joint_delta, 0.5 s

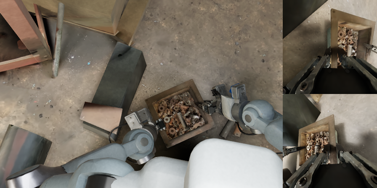R joints -31 52 -50 83 76 -25 2, 378 -9 78, 19 57 -80, 52 -75 -41, 20. L joints 74 -48 17 -107 -97 -7 -44, 278 125 79, 42 -18 -89, 53 -75 41, 20. Camera -2 139 1686, 23 4 -97, 19 -98 0

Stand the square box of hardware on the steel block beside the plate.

R503498504511505500498480 L503505496489499498505480
